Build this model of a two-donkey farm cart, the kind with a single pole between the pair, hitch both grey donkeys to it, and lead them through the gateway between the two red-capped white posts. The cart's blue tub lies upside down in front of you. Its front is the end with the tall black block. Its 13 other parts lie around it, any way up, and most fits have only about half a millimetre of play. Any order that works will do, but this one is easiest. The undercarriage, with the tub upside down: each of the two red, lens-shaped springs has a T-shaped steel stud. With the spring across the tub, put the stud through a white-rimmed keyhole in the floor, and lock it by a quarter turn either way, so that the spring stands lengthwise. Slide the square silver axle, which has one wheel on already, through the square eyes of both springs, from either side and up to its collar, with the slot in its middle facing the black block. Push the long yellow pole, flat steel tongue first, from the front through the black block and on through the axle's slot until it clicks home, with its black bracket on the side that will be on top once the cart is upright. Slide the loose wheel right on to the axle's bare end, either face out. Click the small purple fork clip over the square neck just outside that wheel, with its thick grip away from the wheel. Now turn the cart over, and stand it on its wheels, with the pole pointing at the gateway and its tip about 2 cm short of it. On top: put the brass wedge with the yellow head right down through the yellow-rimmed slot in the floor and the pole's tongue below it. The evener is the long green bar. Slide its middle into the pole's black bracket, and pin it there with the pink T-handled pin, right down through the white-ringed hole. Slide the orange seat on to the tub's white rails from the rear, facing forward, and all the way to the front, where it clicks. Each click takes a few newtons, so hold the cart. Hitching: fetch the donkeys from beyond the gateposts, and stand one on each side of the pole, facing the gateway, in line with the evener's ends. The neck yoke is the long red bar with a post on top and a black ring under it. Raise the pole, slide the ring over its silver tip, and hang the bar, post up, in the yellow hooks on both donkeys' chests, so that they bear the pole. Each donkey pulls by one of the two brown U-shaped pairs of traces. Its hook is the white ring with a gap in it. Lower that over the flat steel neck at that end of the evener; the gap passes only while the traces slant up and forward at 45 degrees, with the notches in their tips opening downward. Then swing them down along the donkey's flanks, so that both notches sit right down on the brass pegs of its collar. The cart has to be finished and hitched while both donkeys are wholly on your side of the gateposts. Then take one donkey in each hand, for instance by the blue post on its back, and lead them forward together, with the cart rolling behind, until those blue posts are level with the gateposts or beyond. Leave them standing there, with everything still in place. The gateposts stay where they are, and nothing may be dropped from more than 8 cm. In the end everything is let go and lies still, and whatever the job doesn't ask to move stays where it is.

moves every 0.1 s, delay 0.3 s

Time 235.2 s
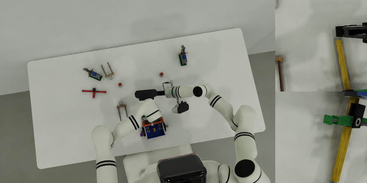C581 R508837299428569504433432471019e603760261 L513832273502600506600498508010e466744240

L500504499
L500505499
L500505499501500500490
L500504499
L500504499
L500505499
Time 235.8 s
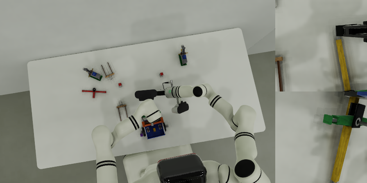C581 R507837299427569504433432471019e603760261 L513833273501600506600498508010e466745240

L500506499
L500507498e501497501
L500507498e501497502
L500503500
hold
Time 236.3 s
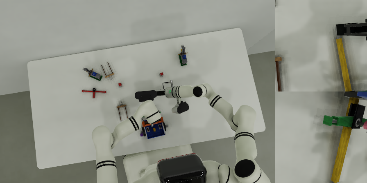C581 R507837299428569504433432471019e603760261 L513835272501600507600498508010e466745239

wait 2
L500501500
L500503499
L500504499500499500490
L500504499
L500502499
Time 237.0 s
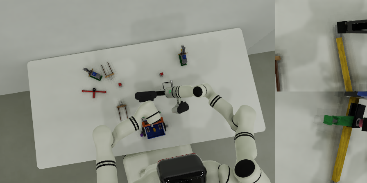C581 R507837299428569504433432471019e603760261 L513837272502600507600498508010e466745240

hold
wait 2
L500501499500500500514
L500501499500500500513
L500501499500500500511
hold
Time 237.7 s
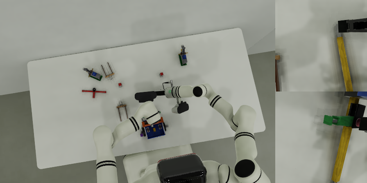C581 R507837299428569504433432471019e603760261 L513838272501600507600498509011e466745239

hold
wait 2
L500489500
L500479500
L499476503
L499478502
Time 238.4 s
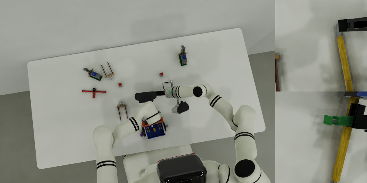C581 R507837299428569504433432471019e603760261 L513837271501600507600498509022e466745239

R514496505500500500506 L486488508503498501500
R527491509501501500506 L473497515507497503500
R536489514 L464503519508495504500
R522494507 L480501511504497502500
R518494514503501496500 L479501511504497502500
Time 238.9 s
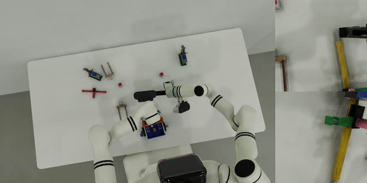C581 R510835300427568504434431470022e604760261 L510829273501599510599498510022e463741240

R519490521506500493500 L473501514507497502500
R524487530509500492500 L464502517508496503500
R522488529508500492500 L465502517508496503500
R521489529508501491500 L466501517508495503500
R520488530509500491500 L466501517508495503500
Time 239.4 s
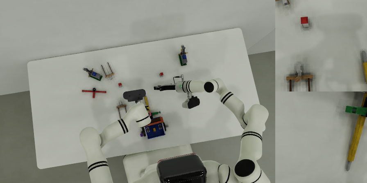C581 R522831308432573510429437468024e612755262 L497830280495598521599501516022e454741238

R512492519506499494500 L479501510504497502500e490506491
R513493519505500494500 L479501510504498501500e489507490
R518492524506500492500 L474502514506497501500
R522488532508501490500 L464502516508496503500
R513492518505500494500 L478501509505497502500
